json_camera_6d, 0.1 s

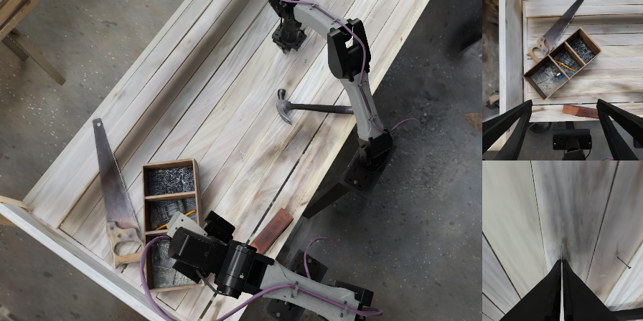R 160 -391 1305, -1 29 96, 85 51 -15, 2. L -101 183 837, -39 -2 92, 55 -80 22, 90. Camera 1169, 0 -27 -96
{"right": {"position": [0.160, -0.391, 1.305], "rotation": [0.532, -0.810, 0.246, 0.847, 0.512, -0.145], "gripper": 0.002}, "left": {"position": [-0.101, 0.183, 0.837], "rotation": [-0.734, -0.595, -0.327, 0.553, -0.803, 0.220], "gripper": 0.090}}

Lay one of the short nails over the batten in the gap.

{"right": {"position": [0.160, -0.384, 1.311], "rotation": [0.535, -0.813, 0.232, 0.845, 0.508, -0.166], "gripper": 0.000}, "left": {"position": [-0.101, 0.183, 0.837], "rotation": [-0.734, -0.595, -0.327, 0.553, -0.803, 0.220], "gripper": 0.090}}
